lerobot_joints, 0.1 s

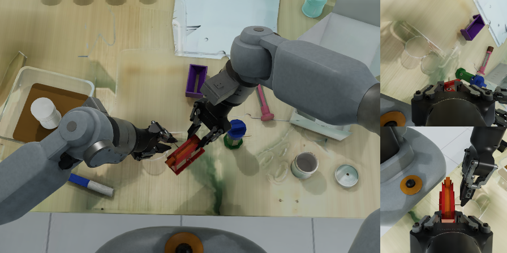R joints 41 65 -101 83 49 12 -60, 416 -18 173, -34 37 -87, 73 68 0, 26. L joints 27 -45 18 -116 -156 -2 -72, 418 33 156, 21 -49 -85, 57 -64 51, 22. Camera 91 -19 1251, 32 1 -95, 3 -100 0
{"right_j1.pos": 40.5, "right_j2.pos": 65.4, "right_j3.pos": -101.0, "right_j4.pos": 83.4, "right_j5.pos": 48.9, "right_j6.pos": 11.7, "right_j7.pos": -60.0, "right_grip.pos": 26, "left_j1.pos": 26.9, "left_j2.pos": -44.8, "left_j3.pos": 18.4, "left_j4.pos": -116.0, "left_j5.pos": -156.2, "left_j6.pos": -2.2, "left_j7.pos": -72.3, "left_grip.pos": 22}

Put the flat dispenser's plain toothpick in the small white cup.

{"right_j1.pos": 40.5, "right_j2.pos": 65.4, "right_j3.pos": -101.0, "right_j4.pos": 83.3, "right_j5.pos": 48.9, "right_j6.pos": 11.7, "right_j7.pos": -59.9, "right_grip.pos": 0, "left_j1.pos": 28.0, "left_j2.pos": -45.7, "left_j3.pos": 17.8, "left_j4.pos": -115.5, "left_j5.pos": -155.3, "left_j6.pos": -2.0, "left_j7.pos": -72.5, "left_grip.pos": 22}
